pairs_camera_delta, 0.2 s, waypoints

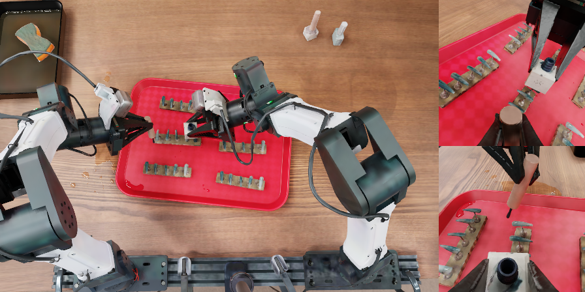R -58 -41 856, -90 26 35, -11 -91 39, 28. L -163 -48 838, 85 -16 50, 46 69 -57, 13. Camera 891, 0 -29 -96

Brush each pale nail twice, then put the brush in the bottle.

R: position x=+0 y=+0 z=+0 grip=-28 | L: position x=+3 y=+2 z=+0 rotation rx=+0.2 ry=+0.6 rz=+0.3 grip=-13
